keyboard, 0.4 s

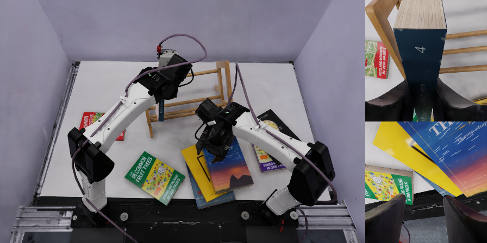R 92 820 346, -9 99 9, 88 12 -47, 52. L -73 699 542, -17 66 73, 98 16 9, 19. Camera 953, 0 86 51, 100 0 0

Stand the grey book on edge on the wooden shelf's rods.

R> x1 L> a6 f12 w17 k1 q3 l1 x19
